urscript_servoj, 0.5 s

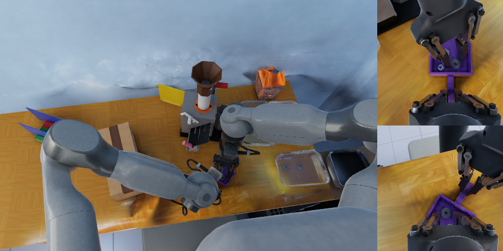R joints 32 51 -94 97 6 22 -64, 345 -131 17, -30 6 -95, 23 97 -1, 27. L joints 154 78 -86 -112 -129 14 -53, 310 -83 12, 25 -24 -94, -70 -71 0, 12. Camera 103 34 990, 44 -6 -90, -13 -99 0
servoj([0.5559, 0.8974, -1.6487, 1.6878, 0.1109, 0.3918, -1.1207]) # right
rq_move(178) # right
servoj([2.6939, 1.3652, -1.4937, -1.9564, -2.2574, 0.2512, -0.9284]) # left
rq_move(221) # left

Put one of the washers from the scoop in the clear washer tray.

servoj([0.5504, 0.8982, -1.6525, 1.6862, 0.1082, 0.3874, -1.1160]) # right
rq_move(191) # right
rq_move(255) # left
